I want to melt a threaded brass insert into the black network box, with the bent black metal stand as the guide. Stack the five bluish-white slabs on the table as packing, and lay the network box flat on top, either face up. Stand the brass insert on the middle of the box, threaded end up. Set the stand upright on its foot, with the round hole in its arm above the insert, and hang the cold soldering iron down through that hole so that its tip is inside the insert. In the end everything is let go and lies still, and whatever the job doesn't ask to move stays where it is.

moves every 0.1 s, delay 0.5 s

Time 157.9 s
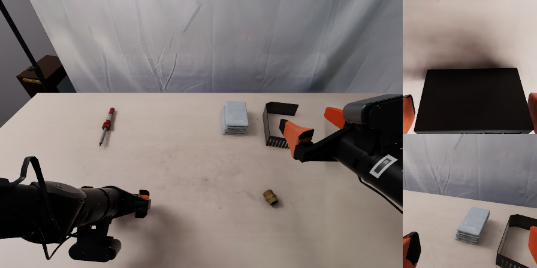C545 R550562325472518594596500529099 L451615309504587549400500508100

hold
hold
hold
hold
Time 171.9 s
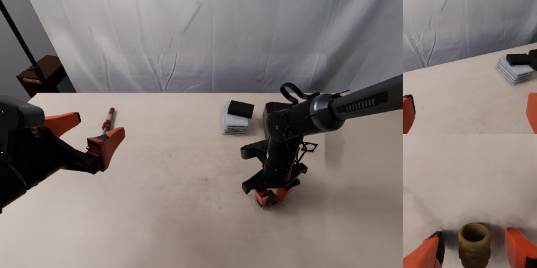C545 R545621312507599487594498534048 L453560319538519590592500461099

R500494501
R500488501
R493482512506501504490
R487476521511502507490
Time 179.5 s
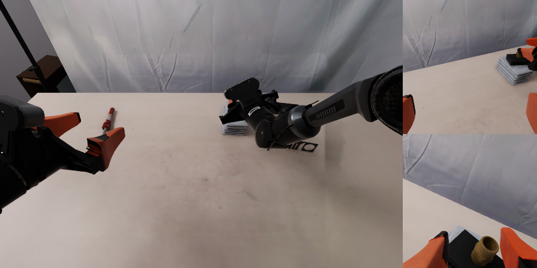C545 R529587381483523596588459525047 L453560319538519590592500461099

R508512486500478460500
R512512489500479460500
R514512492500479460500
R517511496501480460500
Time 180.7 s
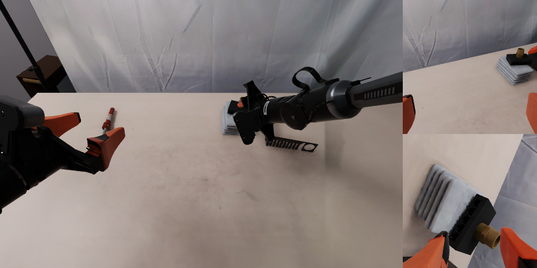C545 R532594371471562573455424546047 L453560319538519590592500461099

R540511509497485460500
R534508507497489468500
R528506505497492476500
R519505502498496486500
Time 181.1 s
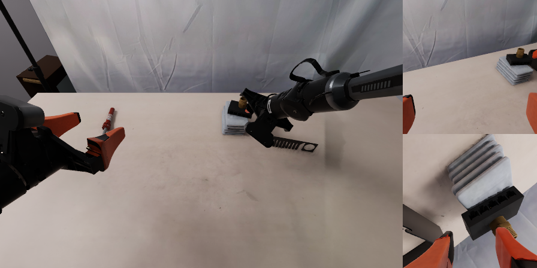C545 R540597373484571568418452531038 L453560319538519590592500461099

R512504501498499492500
R509504500498501496500
R508503499498502498500
R507503498498502498500
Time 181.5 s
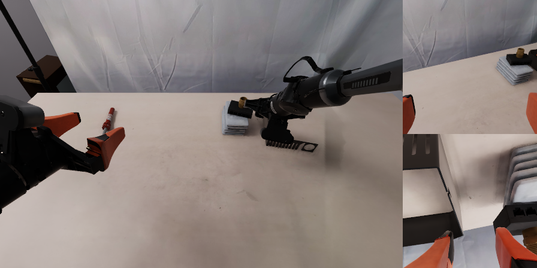C545 R549600376501575566402488515038 L453560319538519590592500461099

R507504498498503499500
R506503499
R504502499
R502501499
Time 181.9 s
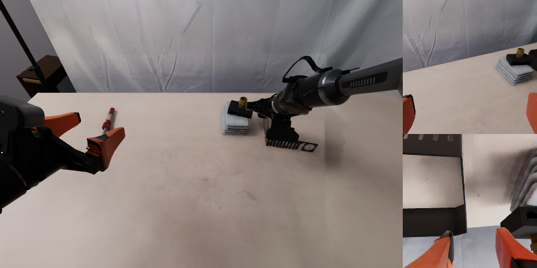C545 R551600377503575566401495510038 L453560319538519590592500461099

hold
hold
hold
R502506502
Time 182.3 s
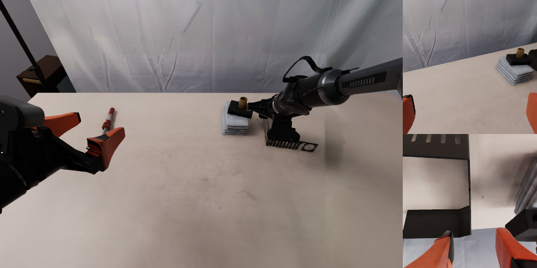C545 R552601377505576565401496512038 L453560319538519590592500461099

R503511505
R503522510498500499500
R502530515
R500530515498499499500
R499527514
R497518511
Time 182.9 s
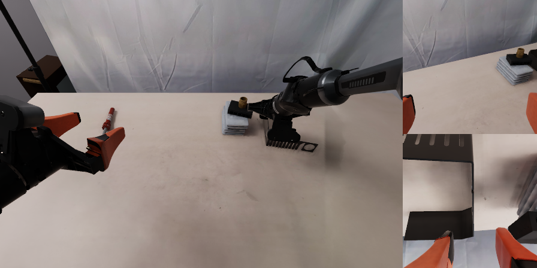C545 R553602377506577564401497513038 L453560319538519590592500461099

R497510508
R497504505
R497500504
R497499503
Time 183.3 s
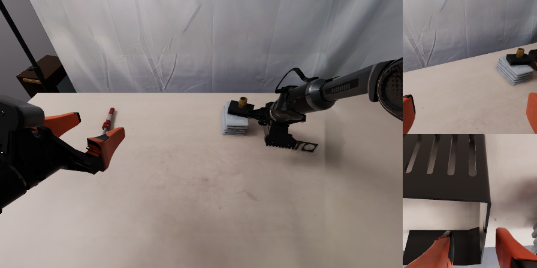C545 R555612380509579561401500515038 L453560319538519590592500461099

R496499502
R496499502
R496499502
R497499501
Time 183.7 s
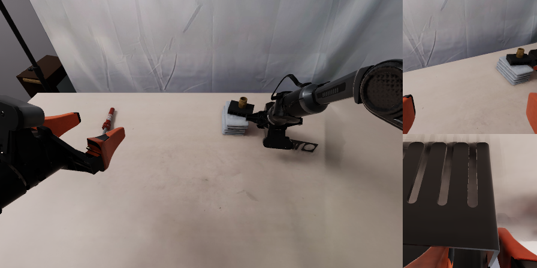C545 R555616382509579561401500515038 L453560319538519590592500461099

R498499501
hold
hold
hold
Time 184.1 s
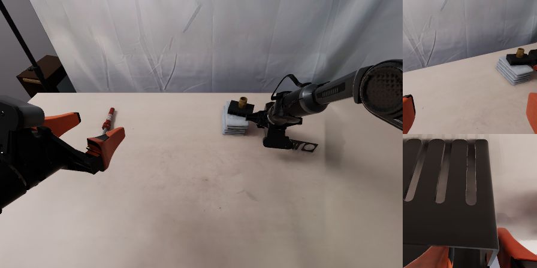C545 R555616382509579561401500514038 L453560319538519590592500461099

R500500500500500500461
R500500500500500500461
R500500500500500500477
hold
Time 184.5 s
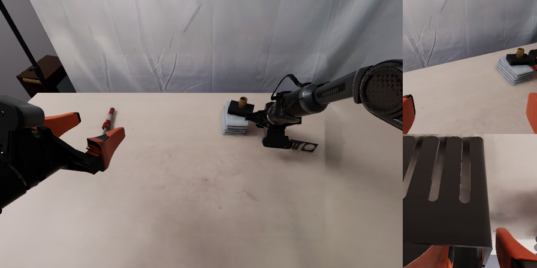C545 R554616383508579561401499513038 L453560319538519590592500461099

hold
hold
hold
R500494499
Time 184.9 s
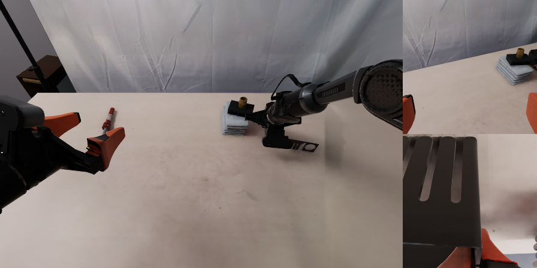C545 R554616383507578562401499513002 L453560319538519590592500461099

R501489499
R500476498501504505499
R499465496503508510499
R499456494505515519499
R498453492507521526499
R499455491507525532499
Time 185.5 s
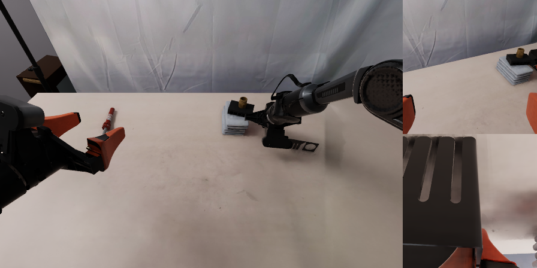C545 R554616383507579561401499513001 L453560319538519590592500461099

R498458490508528535499
R498459494509528537499
R497459497510529538499
R499459502510528538499
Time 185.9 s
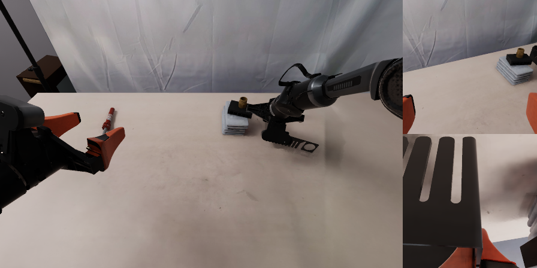C545 R553608381503578562404485524001 L453560319538519590592500461099

R500460505510528539499
R503462508510528539499
R504464510510529539499
R507467512509529539499
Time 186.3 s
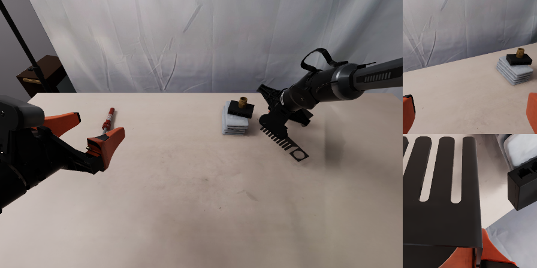C545 R555597378497575566427453550001 L453560319538519590592500461099

R509469514509529539499
R512472516509529539499
R513474518509530539499
R515479518508530539499
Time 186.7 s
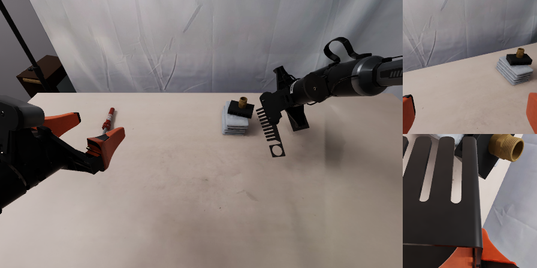C545 R556588378492568573470429563001 L453560319538519590592500461099

R517484518507531538499
R519492517506532538499
R521497515505532538499
R522502513505533537499
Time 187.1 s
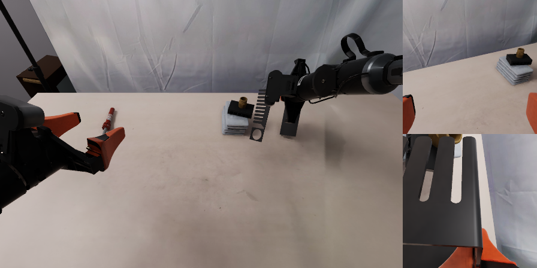C545 R560585381492562578522425562001 L453560319538519590592500461099

R523506511504533536499
R523509508503533534499
R524513504503533532499
R520509502503527525499
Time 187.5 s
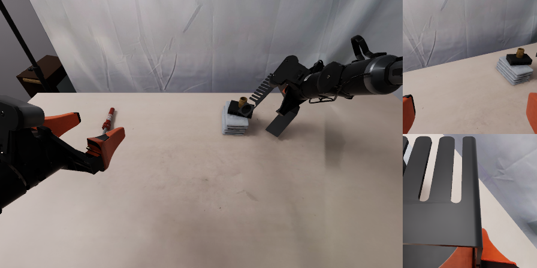C545 R566586384496559581568442546001 L453560319538519590592500461099

R516505501503521519499
R511498502503513511499
R507493503504508505499
R506491504504505502499
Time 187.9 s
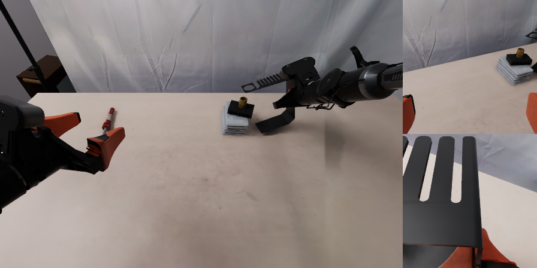C545 R572593385503560580595474516001 L453560319538519590592500461099

R505490504504503501499
R504490503504502500499
R504490503504502500499
R504491503503502500499
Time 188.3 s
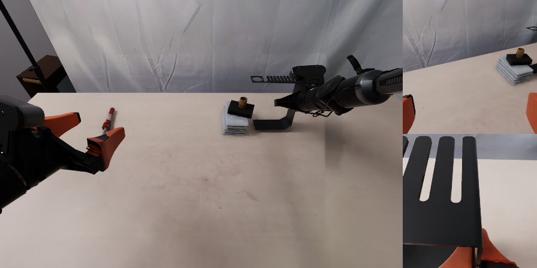C545 R575598384507562578600493497001 L453560319538519590592500461099

R503492502
R502494501
R501494501
R500495501
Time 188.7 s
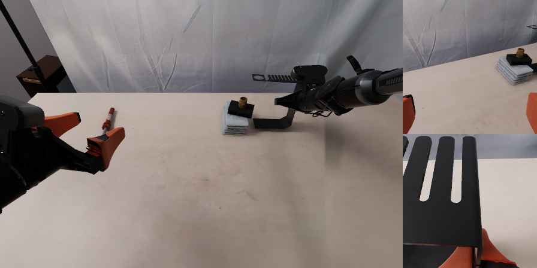C545 R576598385508562578600495494001 L453560319538519590592500461099

R500497501
hold
hold
hold
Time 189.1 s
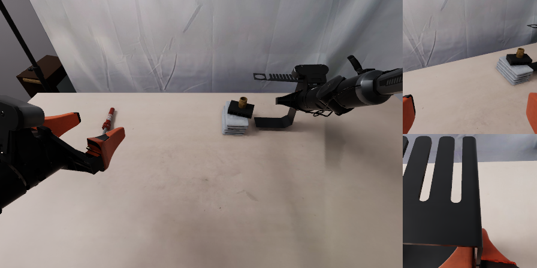C545 R576597385509561579600494493001 L453560319538519590592500461099

R497501501
R493503502
R489506503501499500499
R485510504
R481512503
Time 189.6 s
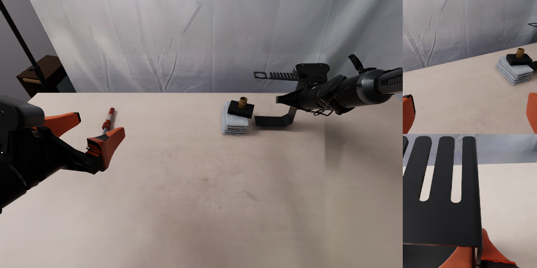C545 R577596385509560579600494493001 L453560319538519590592500461099

R480513502
R481511501
R482509501
R486509501
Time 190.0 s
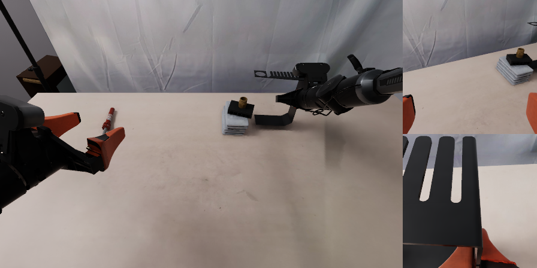C545 R576595386510559580599495491001 L453560319538519590592500461099

R488509501
R492509501
R494509501
R496508501
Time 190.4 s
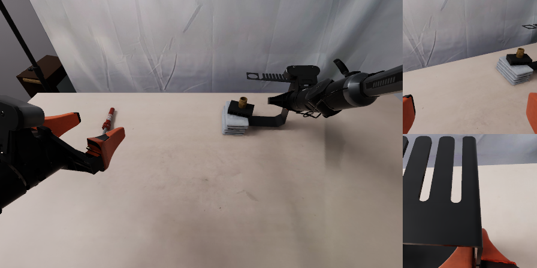C545 R571598386509559580600495492001 L453560319538519590592500461099

R496507500
R496506500
R496505500
R495506500
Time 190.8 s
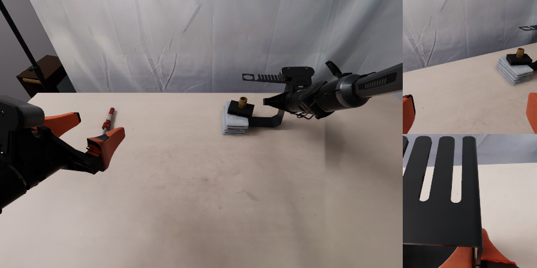C545 R568598386510559580600495492001 L453560319538519590592500461099

R496505500
R497503500
hold
hold
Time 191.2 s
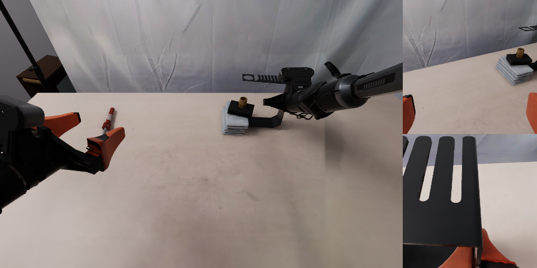C545 R568599386510559580599495491001 L453560319538519590592500461099

hold
R500500500500499500523
R500500500500499500523
R500501499500500500515
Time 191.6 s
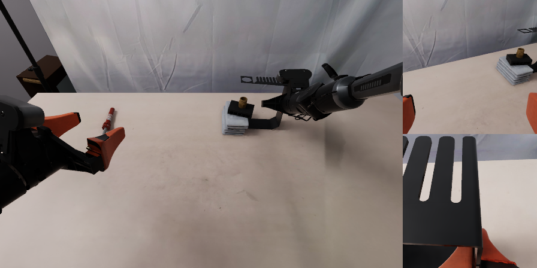C545 R567600386509560580600495492001 L453560319538519590592500461099

R500504497
R500504497
R500505497
R500504497
R500501493 L498498509497498501500
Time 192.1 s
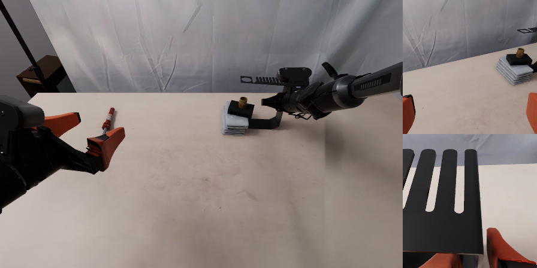C545 R567599387509558581600495492023 L453560319538519590592500461099

R500498489 L497496519494496502500
R499490481 L492492540489491505500
R497483475 L489494558483488507500
R494480470501498500500 L484501570478486508500
R492480468503497501500 L481507574476485507500
R489480465506494502500 L477518573474485506500
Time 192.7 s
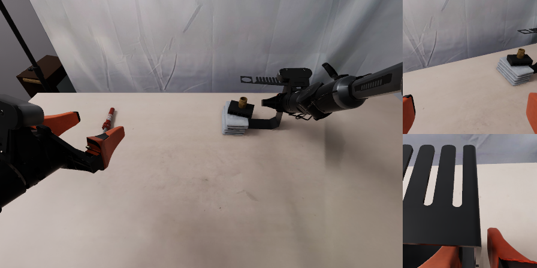C545 R567599386509559581600494492023 L453559320537519591592500462099

R487479462508492502500 L474525571473485506500
R484474455511490502500 L471532566473487505500
R481470449513488502500 L469538562473487503500
R479466444515487503540 L466547554473488502460
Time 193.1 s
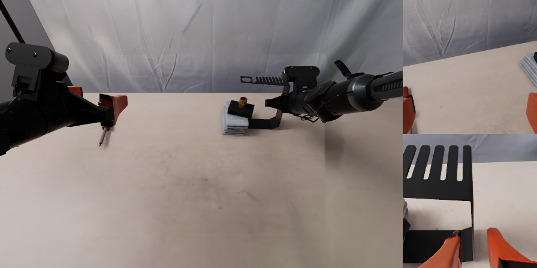C545 R567593378509558581600495493023 L450557340524538589597501474099

R478465441515486504540 L465552549473489502460
R477464439515486504540 L463558540473490501462
R477464438515486504540 L463562534473490499481
R479467441514487503529 L464563524474491498493
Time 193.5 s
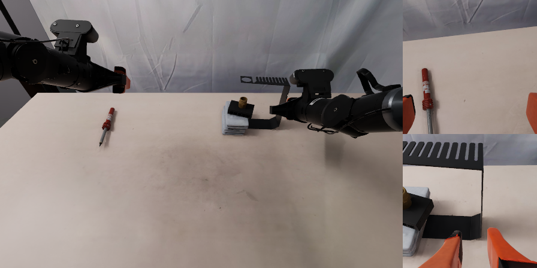C545 R563586364501551586600497500023 L441565365506564577599502490099

R481470445513488503512 L465563516475492497500
R486480459509491502500 L473550507480494498500
R490489471505493501500 L481536502485496498500
R495497485501496500500 L491518499492498499500
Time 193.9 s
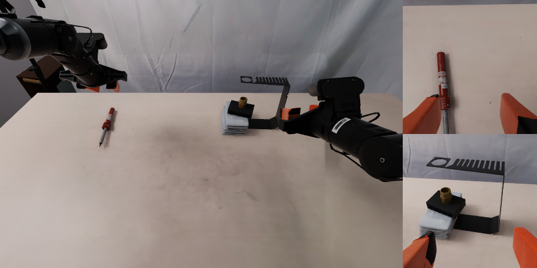C545 R556573344486535593599500515079 L430583383496583555600503503050

R497502493 L497506498496500499500
R499504498 L500500498
R500504499
R500504499 L500500498
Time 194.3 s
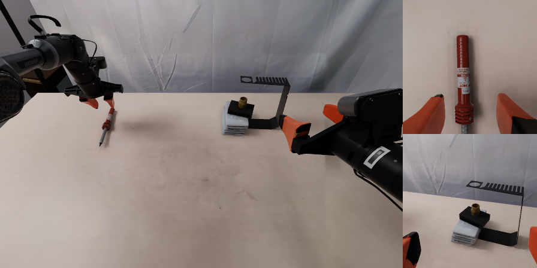C545 R551562327473518595596501527099 L418603390494594532599502512046

R500504500 L499501498
R500503500 L499501498
R500502500
hold
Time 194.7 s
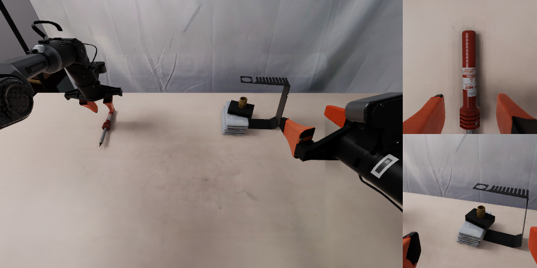C545 R549561325471517594596501529099 L417606390495596529599502512046

hold
hold
hold
L500505501
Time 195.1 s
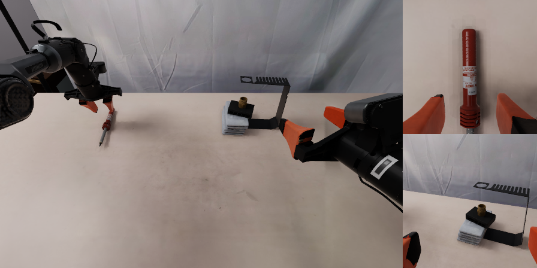C545 R549561325471518594596500530099 L417606390495596528599502512046

L500510502
L499521504
L499529507
L499531507
L499530506
L499521504
L500514503
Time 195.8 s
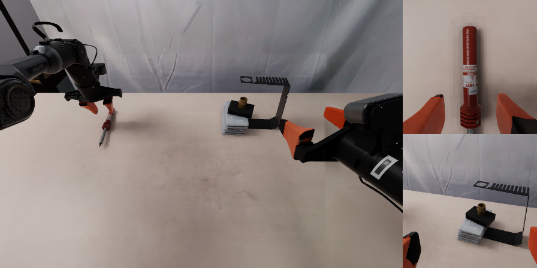C545 R549561325471518594596500530099 L417608389495596526599502512046

L500507502
L500504502
L500503501
L500503501
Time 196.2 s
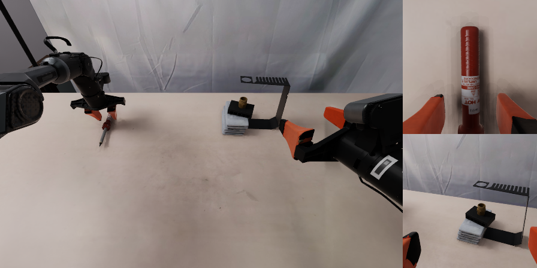C545 R549561325471518594596500530099 L417617391495596526599502512046

L500502501
L500502501
L500502501
hold
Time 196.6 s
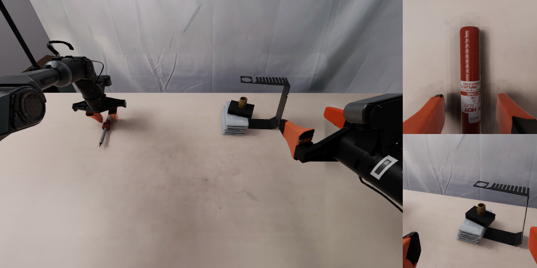C545 R549561325471518594596500530099 L417619391495596527599502512046

hold
hold
hold
L500500500500500500460
L500500500500500500460
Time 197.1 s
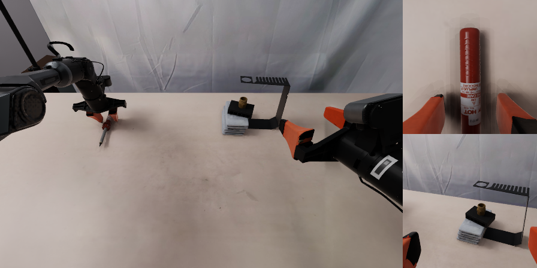C545 R549561325471518594596500530099 L416619392495596527599501512046

L500500500500500500470
L500500500500500500485
L500500500500500500485
L500500500500500500485
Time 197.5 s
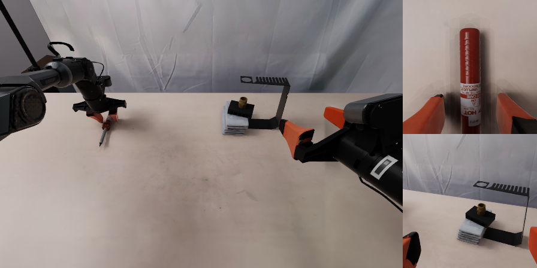C545 R549561325471518594596500530099 L416619392495596527599501512038

L500495499
L500490498
L508479502504501501490
L515468506507503501490
L531457517516506501490
L547450528524510502490
L559446532530512502490
L564443531532513501490
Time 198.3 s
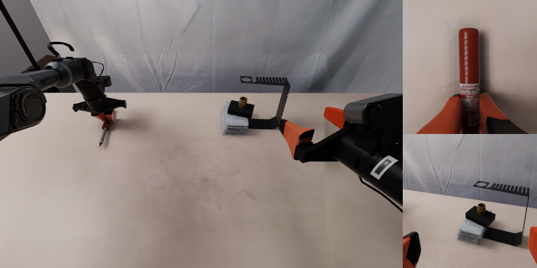C545 R549561325471518594596500530099 L417619392495596527599501512016

L562438527532512499490
L560434524532512497490
L558429520532511496490
L557426517531511495490
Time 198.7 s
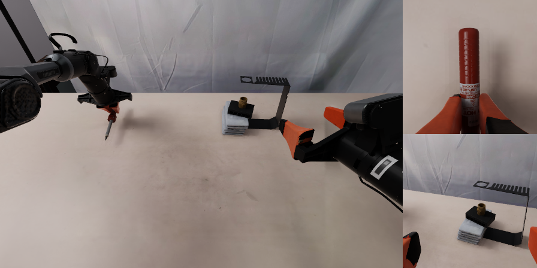C545 R549561325471518594596500530099 L426610396497591542600501505016

L557423512531511494490
L556422508530511494490
L556421503529511493490
L557422500529511492490
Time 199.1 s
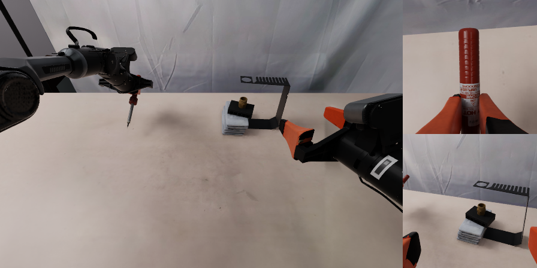C545 R549561325471518594596500530099 L446594404506573568600500491016

L559423495528512491490
L561425492528512490490
L564428487527513490490
L567429484527514490490
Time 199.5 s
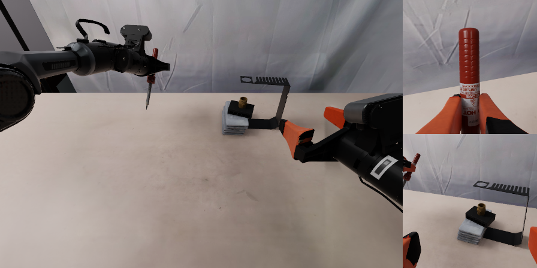C545 R549561325471518594596500530099 L463574408518548586598499479016

L570436480525515489490
L573445477523516489490
L575459473521516489490
L576467470519516489490
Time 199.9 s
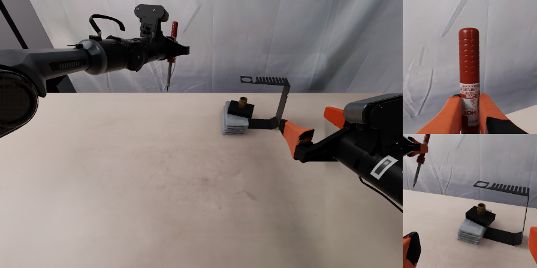C545 R549561325471518594596500530099 L482556408533522592594498467016

L572473467517516489490
L568477465515515490490
L552479469512512491490
L538481475510510493490
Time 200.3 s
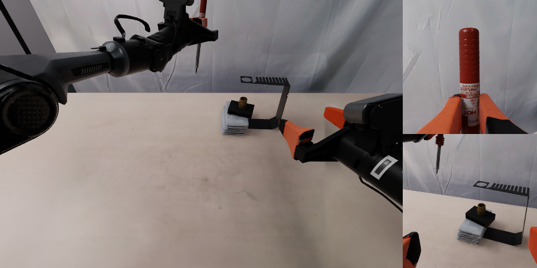C545 R549561325471518594596500530099 L504540402548496588588499452016

L521482484507506495490
L509482491505503496490
L503483494504502497490
L502483494504501497490
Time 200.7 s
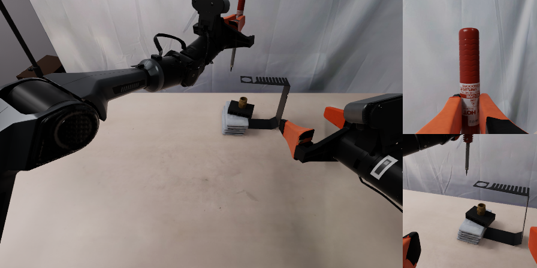C545 R549561325471518594596500530099 L527537393560478577579499438016

L502483494503501497490
L502484494503501497490
L501486496503501497490
L500489497502501498490
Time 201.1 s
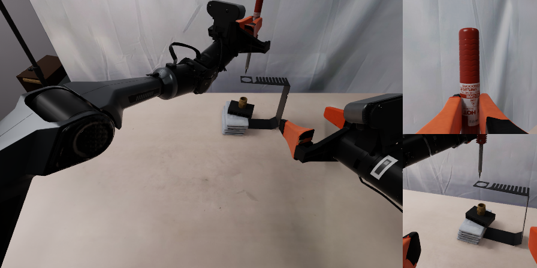C545 R549561325471518594596500530099 L535537389564473572575500434016

L500493497
L501497498
L501497498
L500498498
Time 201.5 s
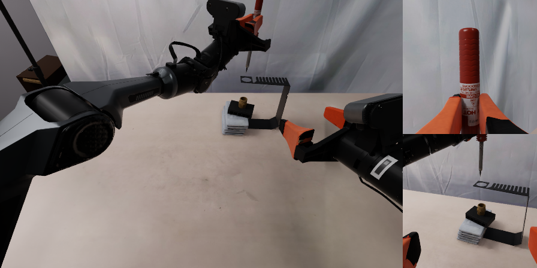C545 R549561325471518594596500530099 L535535389564471571575500433016

L500498499
hold
hold
hold
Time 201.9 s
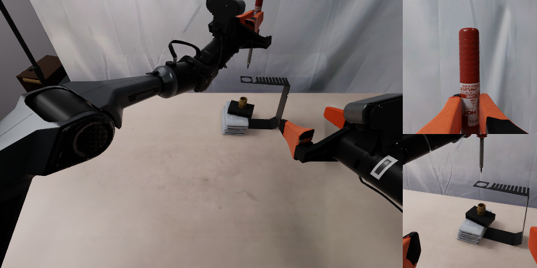C545 R549561325471518594596500530099 L535534389564470571574500433016

hold
L501504500
L502506499
L502516499
